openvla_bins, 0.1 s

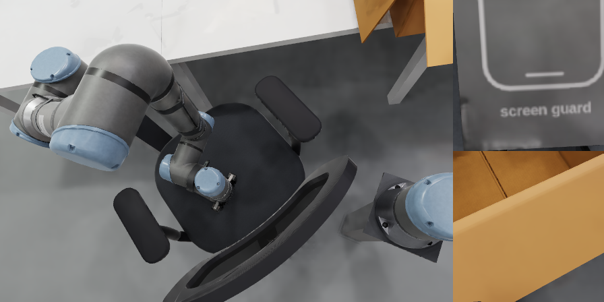R 556 -274 402, 38 -15 91, 89 34 -31, 88. L 7 160 1123, 18 26 95, 47 -87 15, 52. Camera 833, -21 -27 -94

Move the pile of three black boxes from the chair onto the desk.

128 128 128 128 128 128 255 124 126 130 128 127 126 153
